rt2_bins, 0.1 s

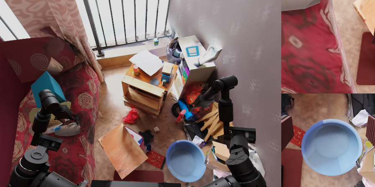R 494 -390 178, 10 3 -99, 13 -99 -2, 75. L 375 467 173, -1 1 -100, 0 -100 -1, 86. Camera -23 -14 1194, 54 1 -84, 3 -100 0

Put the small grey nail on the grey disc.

0 144 145 127 131 121 139 53 128 128 128 128 128 128 0
